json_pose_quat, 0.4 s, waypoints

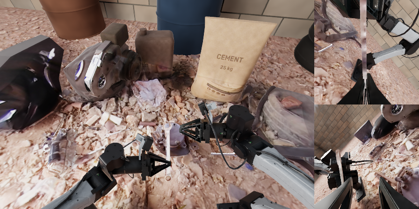R 246 -61 348, 21 97 -12, 72 -24 -66, 41. L 141 10 298, 2 -100 -10, -70 -8 71, 5. Camera -51 41 850, 64 -2 -77, -5 -100 -2
{"right": {"position": [0.246, -0.061, 0.348], "rotation": [0.572, -0.710, -0.233, -0.337], "gripper": 0.041}, "left": {"position": [0.141, 0.010, 0.298], "rotation": [0.620, 0.689, -0.272, 0.260], "gripper": 0.005}}

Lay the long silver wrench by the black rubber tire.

{"right": {"position": [0.170, -0.056, 0.367], "rotation": [0.643, -0.648, -0.289, -0.287], "gripper": 0.042}, "left": {"position": [0.133, 0.011, 0.326], "rotation": [0.639, 0.647, -0.295, 0.294], "gripper": 0.000}}
